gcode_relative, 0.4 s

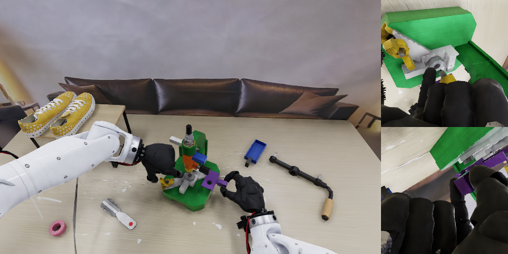R 451 -119 75, 44 86 -25, -89 46 0, 14, tips -37 -137 192, -18 -152 190, -42 -128 96, -29 -131 86, -8 -124 83. L 480 71 98, 1 -4 -100, 22 -97 5, 59, tips -35 113 205, -22 183 193, -28 134 93, -16 135 89, 2 128 78. Camera 83 -17 686, 72 1 -69, 1 -100 -1

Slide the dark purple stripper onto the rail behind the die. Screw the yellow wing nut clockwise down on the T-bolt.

T1 G91 G1 X0.0 Y0.0 Z0.0 A0.0 B0.0 C0.0 S0.0
T2 G91 G1 X-2.7 Y0.9 Z-0.5 A0.3 B0.5 C13.7 S57.3
